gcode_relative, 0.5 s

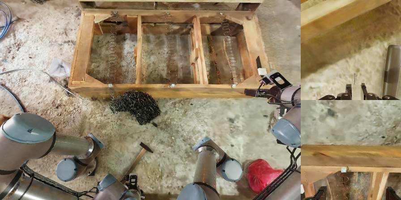R 371 -490 412, 45 2 -89, 0 100 2, 88. L -115 81 83, 0 0 -100, 47 88 0, 17. Camera 137 4 1044, 28 -1 -96, 0 -100 1

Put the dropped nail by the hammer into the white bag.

T2 G91 G1 X0.5 Y-0.2 Z-49.5 A-0.2 B0.2 C-0.9 S17.0
